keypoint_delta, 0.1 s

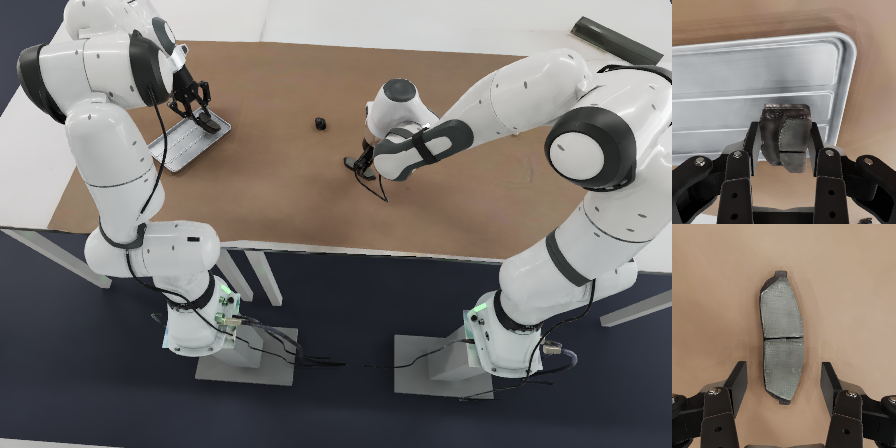R 96 936 666, -13 98 12, 65 -1 76, 58. L -412 930 843, 26 93 -26, 70 0 71, 40. Camera 969, 1 89 45, 100 -1 0

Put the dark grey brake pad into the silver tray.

R499501502498499496503499503 L500501500472499471528499529
